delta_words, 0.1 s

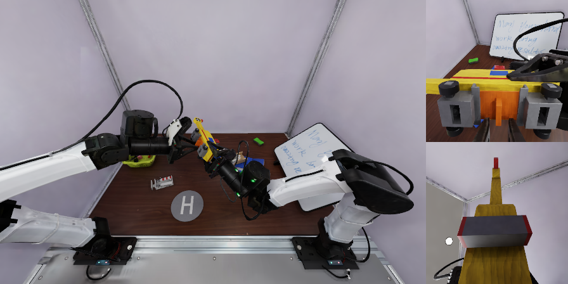R -22 337 384, -63 -31 72, -48 87 -5, 44. L -72 328 386, 84 36 41, 38 14 -91, 19. Camera 651, 0 63 78, 100 1 0

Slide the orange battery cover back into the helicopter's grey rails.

R left 3 down 4 near 1 ccw 1 tipright 1 close 44 L left 16 up 11 near 8 tipaway 0 open 1
